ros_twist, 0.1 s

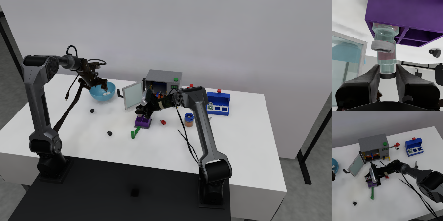R 414 82 77, 4 89 -46, -99 -4 -15, 22. L 461 307 155, 46 -3 -89, -1 100 -4, 86. Camera -498 -229 888, 75 13 -65, 18 -98 0

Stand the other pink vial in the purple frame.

right_twist: {linear: {x: 0.020, y: -0.016, z: -0.008}, angular: {x: 0.33, y: 0.34, z: 0.03}}
right_gripper: {position: 0.015}
left_twist: {linear: {x: 0.000, y: 0.000, z: 0.000}, angular: {x: 0.00, y: 0.00, z: 0.00}}
left_gripper: {position: 0.086}
